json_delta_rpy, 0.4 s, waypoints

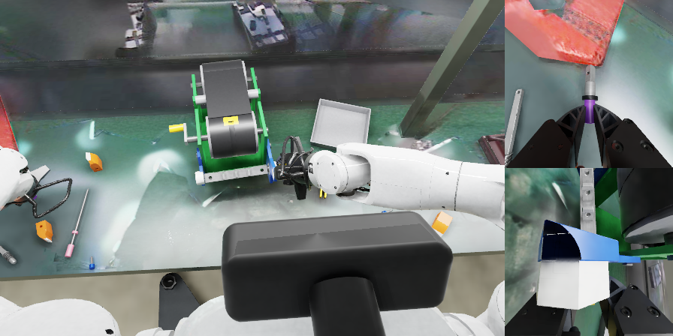R 468 -55 82, 50 42 -76, 81 8 58, 16. L 447 607 39, 29 33 -90, 75 -66 0, 16. Camera 11 48 872, 50 -3 -87, -5 -100 0

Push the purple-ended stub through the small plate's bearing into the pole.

{"right": {"position": {"x": -0.3, "y": 0.0, "z": -0.3}, "grip": 0.00}, "left": {"position": {"x": 1.6, "y": 1.9, "z": 14.9}, "rotation": {"roll": 0.0, "pitch": -0.4, "yaw": 0.3}, "grip": 0.00}}
